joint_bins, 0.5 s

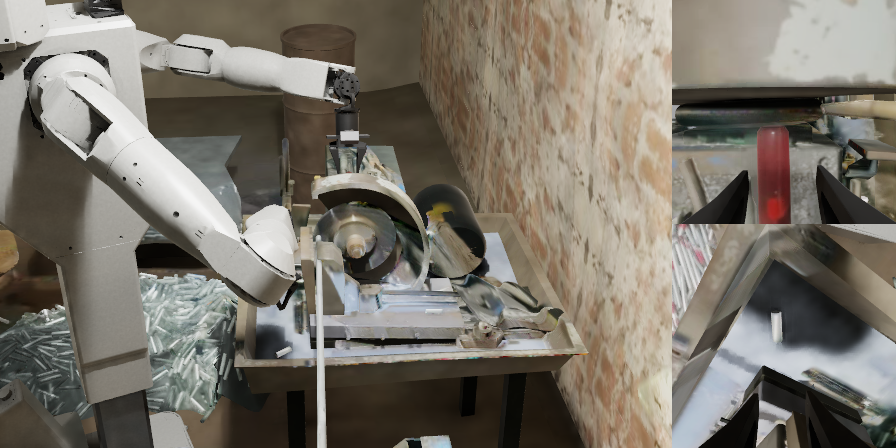R joints -48 -56 90 114 53 34 62, 370 -164 135, 0 4 -100, -21 98 4, 29. L joints 69 30 -77 -80 6 24 79, 625 -3 345, -14 -35 -93, -93 37 0, 43. Camera -171 -1661 1260, 36 79 -50, 91 -42 0

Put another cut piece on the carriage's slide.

145 148 134 87 163 130 100 91 128 128 128 128 128 128 128 122
